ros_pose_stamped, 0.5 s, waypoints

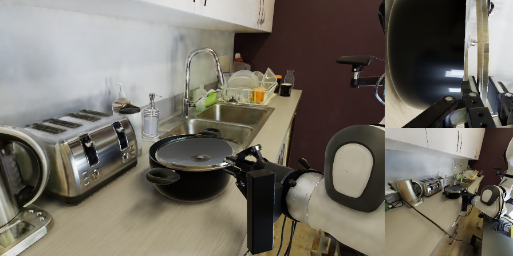R 449 140 126, 84 -53 -11, 9 -8 99, 14. Camera 327 646 396, 38 -87 -33, -92 -40 0
pose: {position: {x: 0.4488, y: 0.1400, z: 0.1262}, orientation: {x: 0.657, y: 0.355, z: 0.328, w: 0.579}}
gripper: {position: 0.0136}

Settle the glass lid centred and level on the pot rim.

pose: {position: {x: 0.4456, y: 0.1444, z: 0.1285}, orientation: {x: 0.647, y: 0.363, z: 0.330, w: 0.584}}
gripper: {position: 0.0054}
